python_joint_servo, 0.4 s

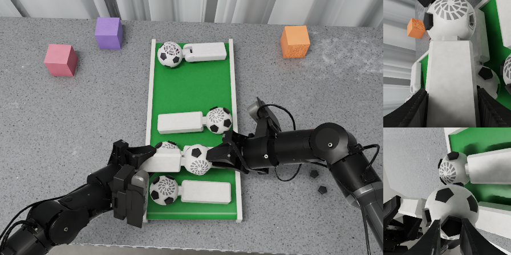R joints 18 83 -69 53 61 18, 255 -35 166, 9 80 -59, -15 -57 -81, 18. L joints -37 59 -39 -29 18 100, 245 97 162, 61 -61 -50, -57 9 -82, 44. Camera -1 0 850, 42 2 -91, 3 -100 -1
right.servo_j([0.314, 1.444, -1.205, 0.918, 1.073, 0.319])
right.gripper.move(0.018)
left.servo_j([-0.642, 1.025, -0.672, -0.505, 0.306, 1.739])
left.gripper.move(0.044)

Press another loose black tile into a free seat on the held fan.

right.servo_j([0.327, 1.461, -1.204, 0.926, 1.071, 0.308])
right.gripper.move(0.013)
left.servo_j([-0.645, 1.025, -0.673, -0.515, 0.310, 1.752])
left.gripper.move(0.000)
